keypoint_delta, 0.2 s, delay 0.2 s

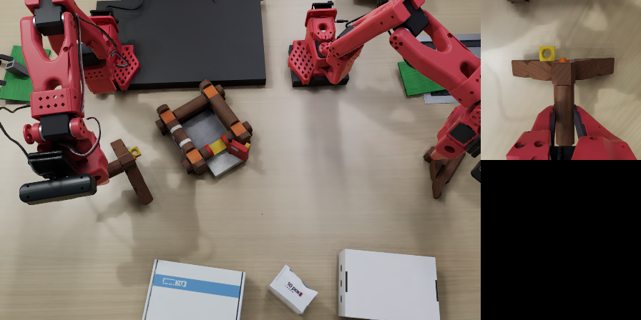R -217 577 204, -1 100 0, 49 0 -87, 19. L 314 591 248, 0 100 -1, -62 -1 -78, 31. Camera 641, -1 93 36, 100 1 0

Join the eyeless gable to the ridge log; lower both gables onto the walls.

R500500500507500489494500511 L505499503495500499499500507
